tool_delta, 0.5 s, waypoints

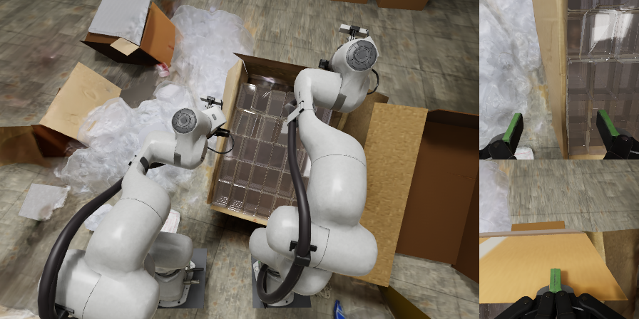R 353 580 763, 18 66 73, 96 2 -26, 0. L -91 791 640, 13 81 56, 97 2 -26, 91. Camera 1380, 2 84 54, 100 -2 0

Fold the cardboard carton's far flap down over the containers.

R399498518499501501500 L497503497499498501499
